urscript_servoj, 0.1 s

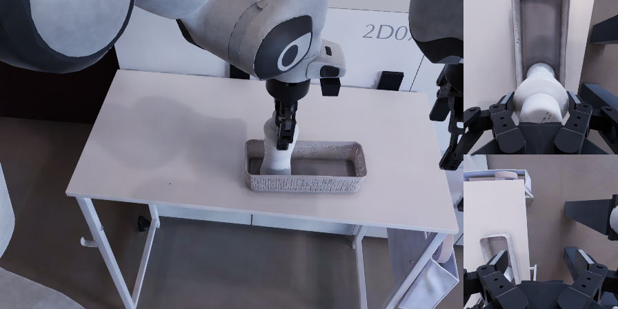R joints -1 -40 1 -154 1 113 46, 329 -246 308, -1 1 -100, -100 2 1, 85. L joints -15 14 -16 -126 6 139 4, 478 -31 142, 0 0 -100, -100 -10 0, 64. Camera -119 -3 775, 64 7 -77, 11 -99 0
servoj([-0.0118, -0.7036, 0.0152, -2.6878, 0.0168, 1.9764, 0.8051]) # right
rq_move(0) # right
servoj([-0.2558, 0.2525, -0.2836, -2.1918, 0.1066, 2.4288, 0.0783]) # left
rq_move(63) # left

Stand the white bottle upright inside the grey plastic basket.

servoj([-0.2577, 0.2571, -0.2814, -2.1924, 0.1082, 2.4334, 0.0768]) # left
rq_move(0) # left
